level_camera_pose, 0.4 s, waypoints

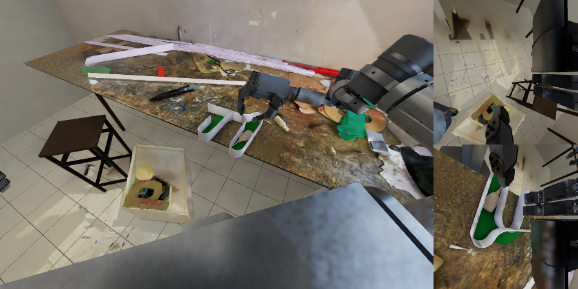R 146 421 490, -24 97 -7, 50 6 -87, 50, tips -108 -44 147, -127 -96 150, -105 -116 149, -51 -80 42, -35 -101 41. L -758 467 187, -8 99 -7, -100 -8 4, 83, tips -107 40 151, -144 128 148, -122 149 150, -47 84 40, -29 104 41. Base. Head -14 52. Camera 568, 0 79 61, 100 0 0
R536605373476597493550506413050t500500500i500500500m500500500r500500500l500500500 L311617297492599493400492504083t500500500i500500500m500500500r500500500l500500500 B500500500 E500500

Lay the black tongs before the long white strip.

R536605373476597493550506413048 L311617297492599493400492504081t500499500 B507495483 E501499
